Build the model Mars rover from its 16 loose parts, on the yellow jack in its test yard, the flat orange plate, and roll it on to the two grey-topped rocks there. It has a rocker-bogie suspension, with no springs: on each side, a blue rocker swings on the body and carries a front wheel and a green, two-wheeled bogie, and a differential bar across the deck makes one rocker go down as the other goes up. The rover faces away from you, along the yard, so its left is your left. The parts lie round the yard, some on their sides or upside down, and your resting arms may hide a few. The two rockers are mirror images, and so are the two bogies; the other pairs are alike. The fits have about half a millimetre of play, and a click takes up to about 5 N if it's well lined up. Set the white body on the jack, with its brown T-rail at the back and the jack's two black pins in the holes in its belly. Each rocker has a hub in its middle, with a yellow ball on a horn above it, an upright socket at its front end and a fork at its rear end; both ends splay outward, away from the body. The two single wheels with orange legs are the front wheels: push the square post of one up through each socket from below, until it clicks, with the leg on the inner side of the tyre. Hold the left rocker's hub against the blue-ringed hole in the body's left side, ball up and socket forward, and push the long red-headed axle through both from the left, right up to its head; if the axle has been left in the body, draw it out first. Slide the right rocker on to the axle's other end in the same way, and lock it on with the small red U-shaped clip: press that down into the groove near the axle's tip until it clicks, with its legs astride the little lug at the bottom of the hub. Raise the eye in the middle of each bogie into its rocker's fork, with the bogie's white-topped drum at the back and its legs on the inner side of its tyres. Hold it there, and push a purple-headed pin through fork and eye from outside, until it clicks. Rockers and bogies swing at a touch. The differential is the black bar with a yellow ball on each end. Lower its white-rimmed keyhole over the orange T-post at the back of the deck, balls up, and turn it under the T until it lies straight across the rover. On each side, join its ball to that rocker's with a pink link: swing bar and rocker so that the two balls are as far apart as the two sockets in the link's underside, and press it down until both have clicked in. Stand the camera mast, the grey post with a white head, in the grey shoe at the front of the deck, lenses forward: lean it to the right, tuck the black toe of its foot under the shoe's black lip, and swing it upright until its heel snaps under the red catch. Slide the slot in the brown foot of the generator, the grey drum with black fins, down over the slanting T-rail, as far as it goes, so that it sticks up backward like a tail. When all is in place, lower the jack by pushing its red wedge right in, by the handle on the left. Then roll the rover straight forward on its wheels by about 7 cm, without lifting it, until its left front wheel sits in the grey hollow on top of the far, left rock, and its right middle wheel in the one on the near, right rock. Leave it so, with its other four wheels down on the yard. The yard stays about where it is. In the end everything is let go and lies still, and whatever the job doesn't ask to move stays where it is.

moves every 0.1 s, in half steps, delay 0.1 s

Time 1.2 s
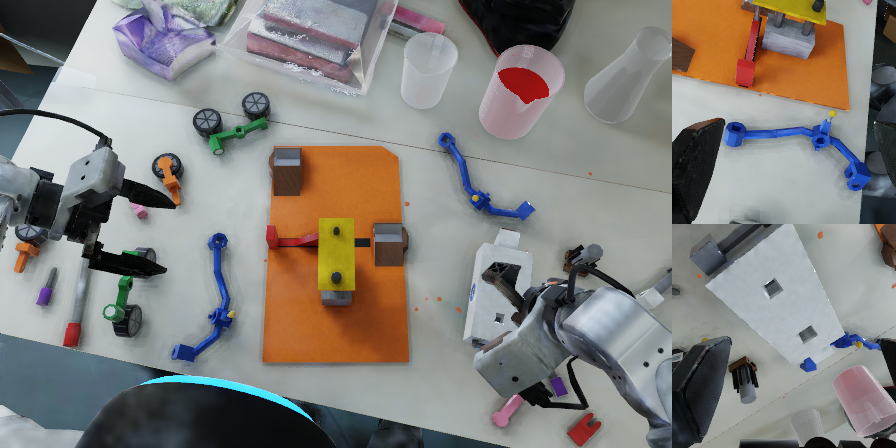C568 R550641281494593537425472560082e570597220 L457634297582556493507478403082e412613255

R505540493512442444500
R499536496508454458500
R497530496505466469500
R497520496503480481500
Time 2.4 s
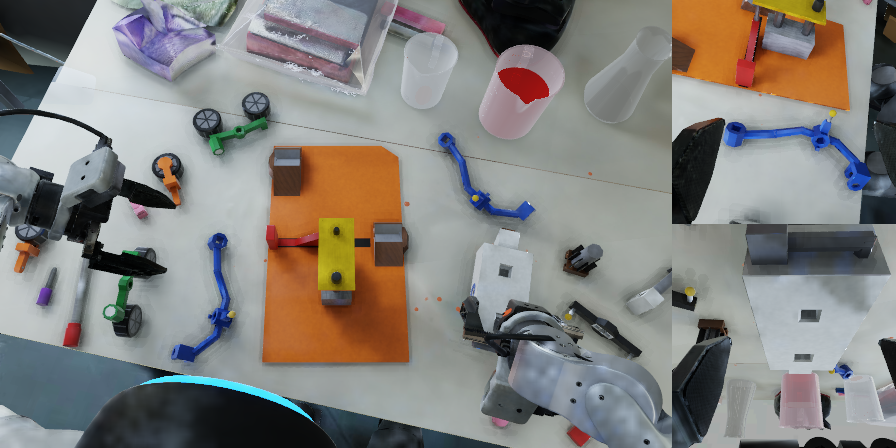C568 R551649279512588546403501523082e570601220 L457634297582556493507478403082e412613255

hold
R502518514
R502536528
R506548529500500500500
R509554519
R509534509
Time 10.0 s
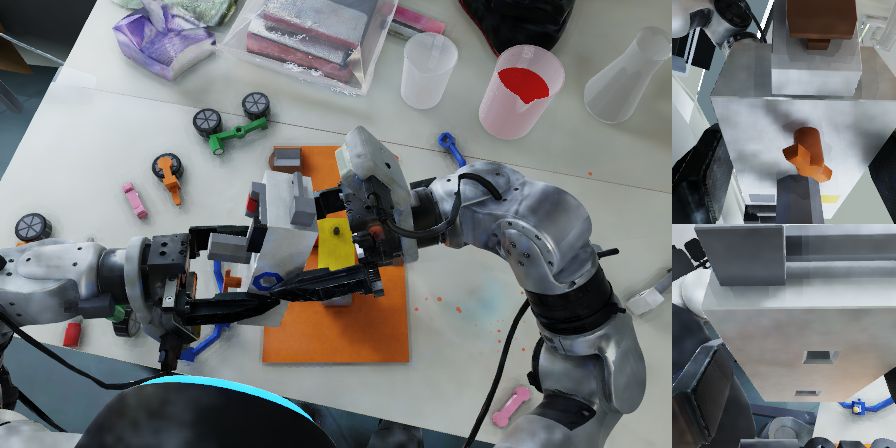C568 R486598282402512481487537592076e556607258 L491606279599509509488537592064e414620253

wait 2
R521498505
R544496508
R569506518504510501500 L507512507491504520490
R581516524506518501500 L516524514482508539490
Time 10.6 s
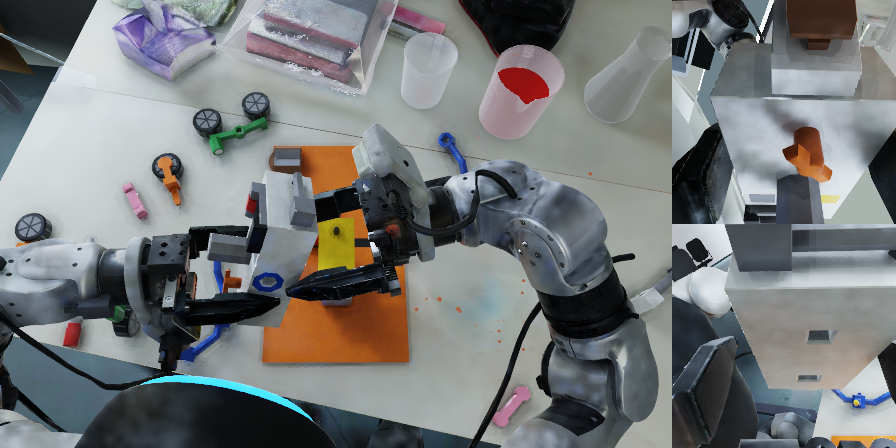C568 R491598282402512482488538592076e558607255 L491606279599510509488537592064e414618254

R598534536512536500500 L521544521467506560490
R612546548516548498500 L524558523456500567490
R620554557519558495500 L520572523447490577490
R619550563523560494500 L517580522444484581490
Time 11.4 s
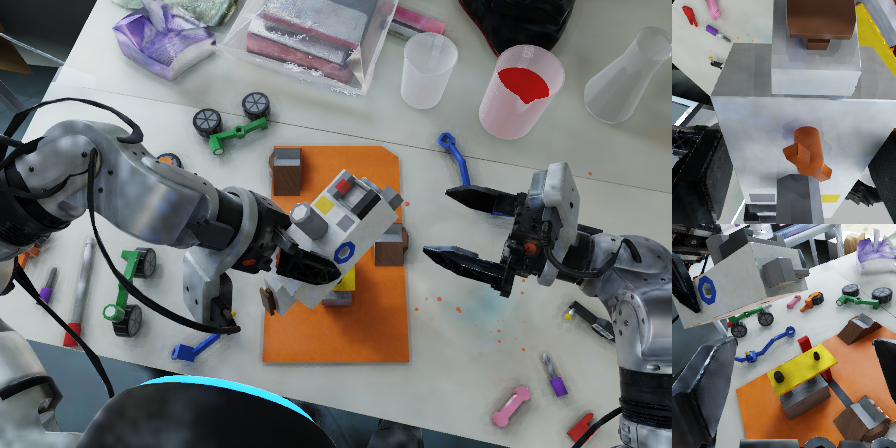C568 R528616298409514540542526587076e567612233 L498622285559581502439542567064e430588277

R533508519510518497500 L506574525488412569490
R516502510506508497500 L508564523501416559490
R505500503 L504554526515426544490
L506546523521436533490
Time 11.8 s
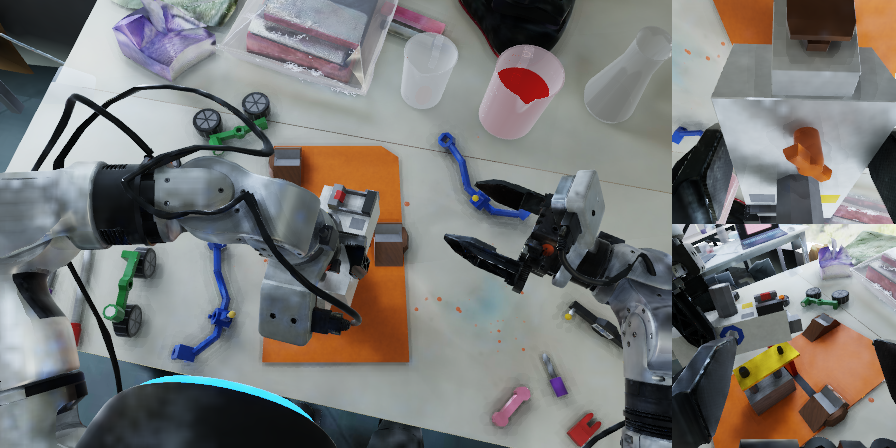C568 R534617302415514550552521583076e567614231 L500635287518598513404514525064e446584282

L500538524521458521490
L502532524520476511490e536490499
L501514520515492504490e517484495
L500504512508498501490
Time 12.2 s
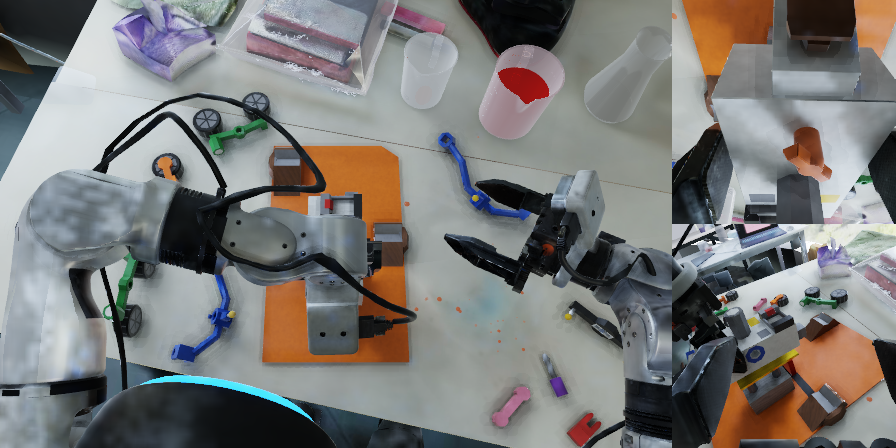C568 R534618302415514550552521583076e567614231 L500643289501597522400500502064e455585283

L501496508
L503490508
L503490510506504499490
L503490510506504499490
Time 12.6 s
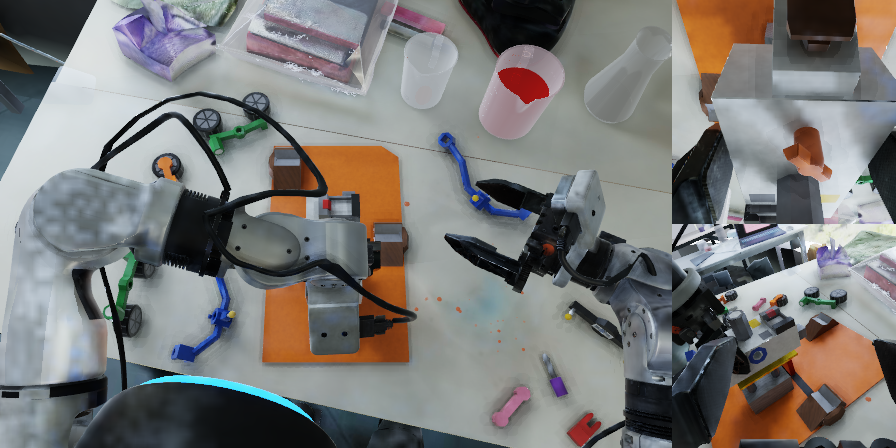C568 R534618302415514550552520583076e567614231 L500644289500597523400500500064e456584283

L503492508
L503492508
L501494506
L501496504
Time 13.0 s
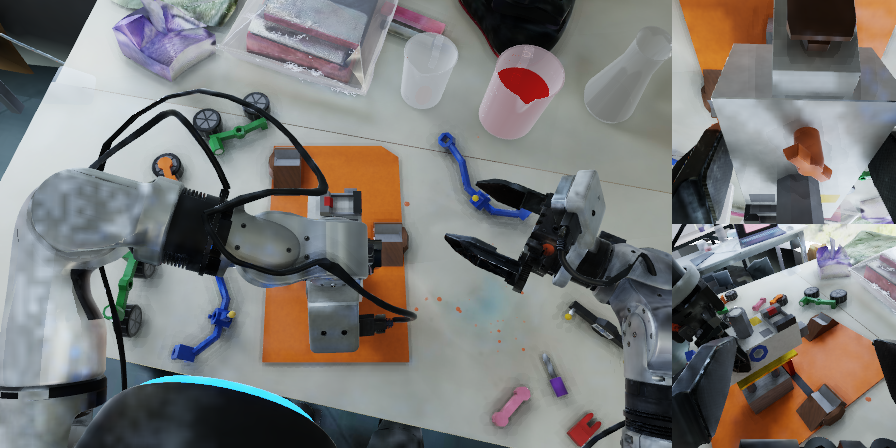C568 R534618302415514550552520583076e567614231 L500644290500597524400500502064e456583283

hold
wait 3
L502506498
L503514495500500502490
L503514495
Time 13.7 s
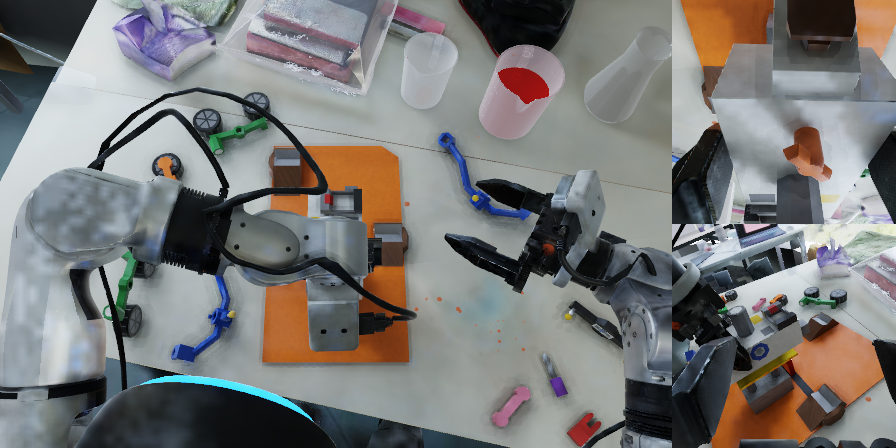C568 R534618302415514550552520583076e567614231 L500643290501597525400500502064e456583283

L499512496
L496508501
L498508498e506490497
L498510498e506490497
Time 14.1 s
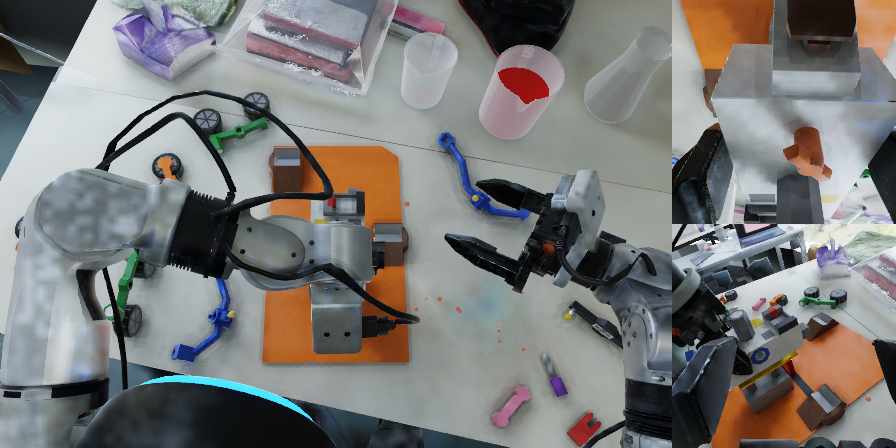C568 R534618302415514550552520583076e567614231 L501644290500597526400500502064e457583283

L495514497
L495516497
L498514498
L498516498
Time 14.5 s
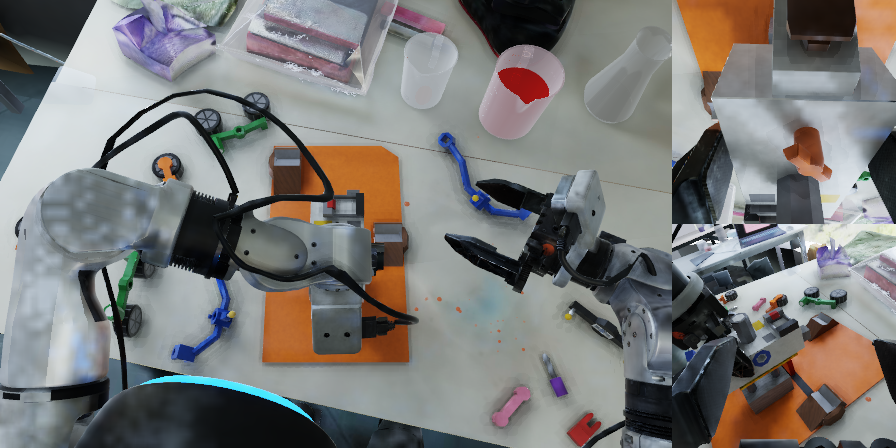C568 R534618302415514550552520583076e567614231 L501646290500597526400499502064e458583282

L498516500
L498512500
L498508498
L500504498
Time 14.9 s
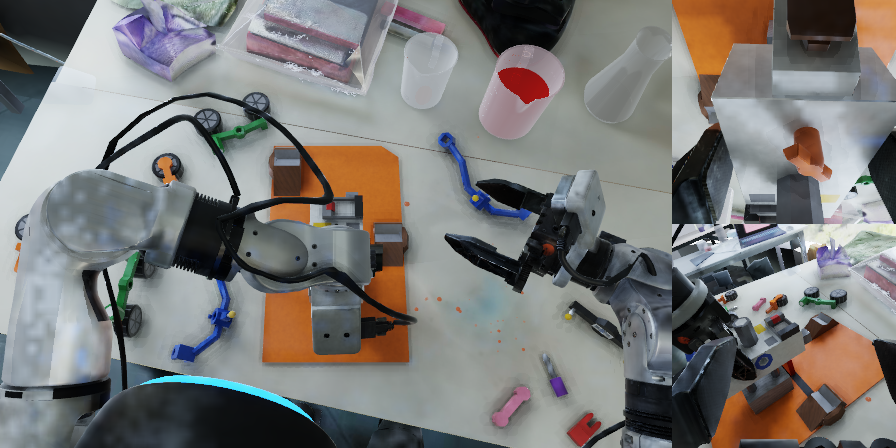C568 R534618302415514550552520583076e567614231 L501647290500597526400499502064e458584283

L500504498
L500504498
L500504498
L498504498
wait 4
L500504500
L500508500
L500508500
L500506498
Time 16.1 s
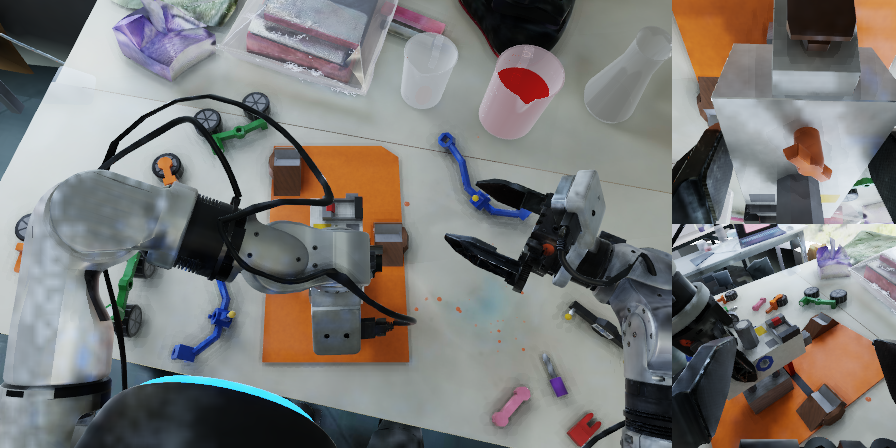C568 R534618302415514550552520583076e567614231 L501648290500597525400499502064e458584283

L500504498
hold
L500502500
hold
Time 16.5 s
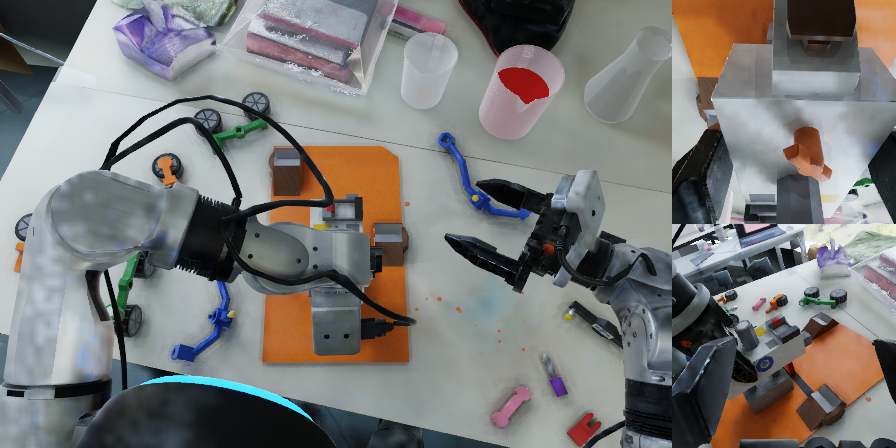C568 R534618302415514550552520583076e567614231 L501649290500597526400499502064e458584283

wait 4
L500502500500500500516
L500502500500500500516
L500500500500500500512
L500496502
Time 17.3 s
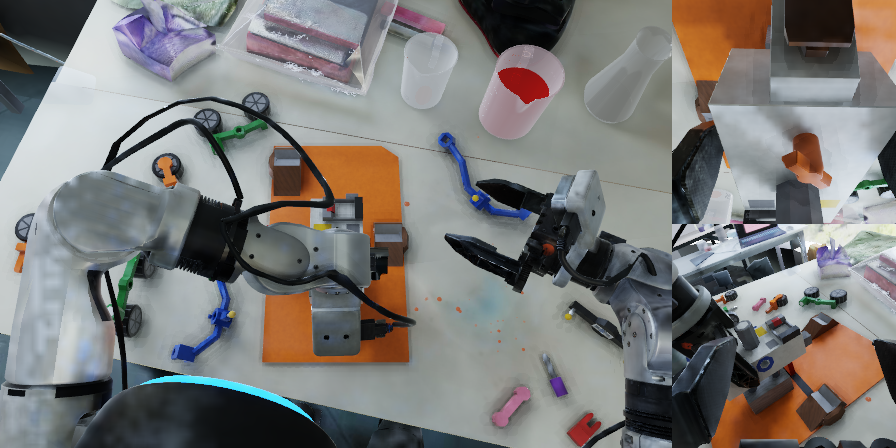C568 R534618302415514550552520583076e567614231 L501649290499597525400499502078e458584283

L500496502
L500496502
L502496502
hold
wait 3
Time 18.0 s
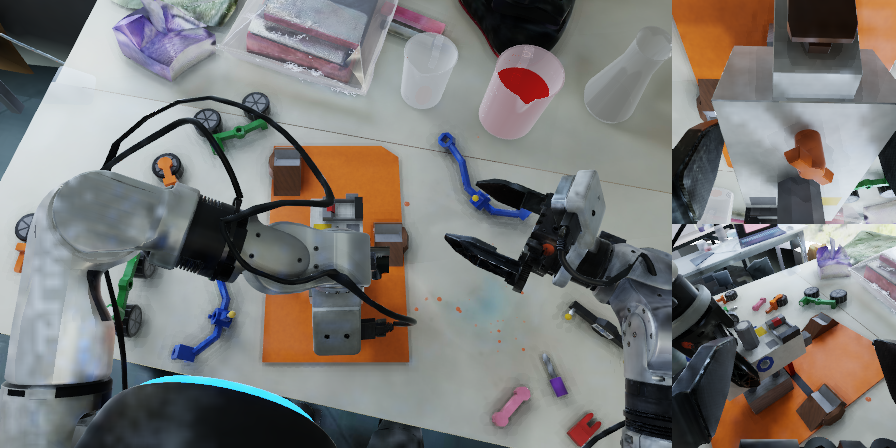C568 R534618302415514550552520583076e567614231 L501649290500597525400499502078e458584283

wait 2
L499478494
L500456488
L497444480499492496500
L492446475501484492500
L482456474503462481500
